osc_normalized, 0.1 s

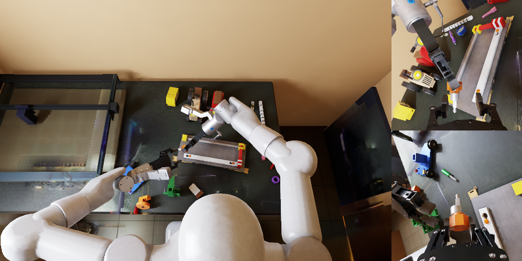R 451 94 117, -32 64 -70, 67 -37 -64, 30. L 405 140 127, 55 -75 -38, -78 -28 -56, 46. Camera 36 52 1191, 42 0 -91, 0 -100 0

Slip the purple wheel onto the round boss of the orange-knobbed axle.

[0.000, 0.000, 0.000, 0.000, 0.000, 0.000, 1.00, -0.050, -0.044, -0.023, -0.003, 0.055, 0.017, -0.36]
